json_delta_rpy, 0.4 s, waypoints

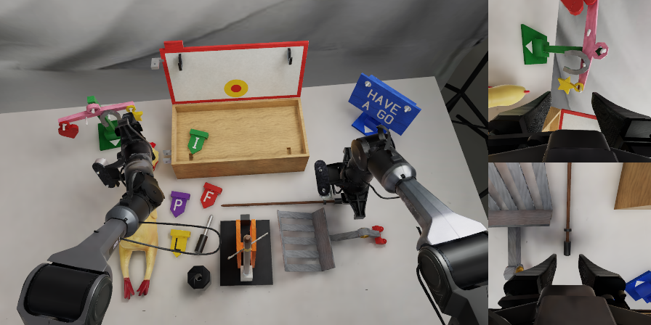R 389 -237 61, 0 -2 -100, 100 -5 0, 36. L 558 247 141, 93 20 -31, 29 12 95, 68. Camera 94 30 899, 43 -4 -90, -9 -100 0

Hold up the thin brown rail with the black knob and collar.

{"right": {"grip": 0.35}, "left": {"position": {"x": -3.2, "y": -16.8, "z": 30.1}, "rotation": {"roll": 2.1, "pitch": 6.2, "yaw": -12.2}}}
